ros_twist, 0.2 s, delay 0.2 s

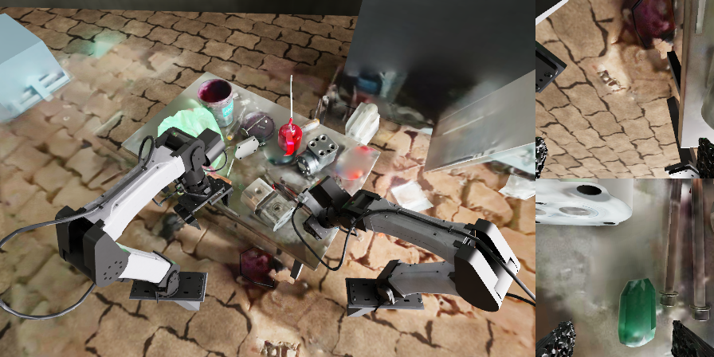R 184 -107 62, 25 28 -93, 75 -66 0, 59. L 150 180 173, -20 -17 -97, 73 -68 -3, 94. Camera -172 25 876, 53 1 -85, 3 -100 1

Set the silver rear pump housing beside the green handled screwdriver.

right_twist: {linear: {x: 0.021, y: 0.159, z: 0.084}, angular: {x: 0.37, y: -0.34, z: 0.02}}
right_gripper: {position: 0.094}
left_twist: {linear: {x: 0.162, y: -0.127, z: -0.044}, angular: {x: 0.02, y: -0.01, z: 0.02}}
left_gripper: {position: 0.094}
